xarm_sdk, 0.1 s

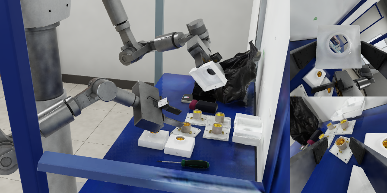R 483 54 68, 72 49 -49, 31 -86 -40, 48. L 574 35 242, 15 -99 -7, -62 -15 77, 86. Camera 635 -953 604, -24 88 -41, 97 26 0
right.set_servo_cartesian([482.9, 53.6, 67.6, -140.5, -50.8, -12.6])
right.set_gripper_position(431)
left.set_servo_cartesian([574.2, 34.7, 241.9, 95.2, -39.0, 5.5])
left.set_gripper_position(775)

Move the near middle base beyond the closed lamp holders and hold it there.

right.set_servo_cartesian([480.6, 57.8, 65.3, -167.0, -63.0, 16.9])
right.set_gripper_position(434)
left.set_servo_cartesian([572.3, 33.0, 239.6, 95.2, -38.8, 5.0])
left.set_gripper_position(632)
